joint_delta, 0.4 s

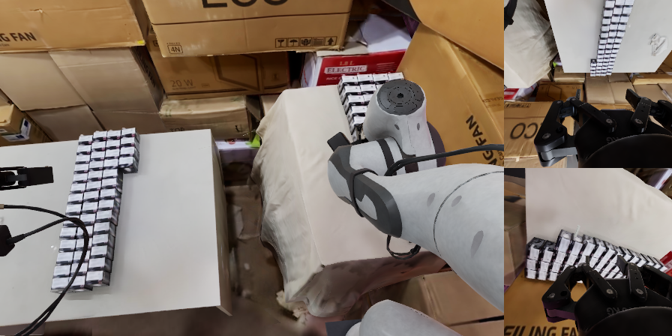R joints -36 -18 35 -156 -5 150 71, 432 -356 380, 16 -23 -96, 91 40 5, 56. L joints 2 -63 8 -161 4 126 7, 350 357 586, 46 -1 -89, 0 100 -1, 87. Camera 71 -22 1136, 43 -4 -90, -8 -100 0

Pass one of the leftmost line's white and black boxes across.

R370690610604314458851501
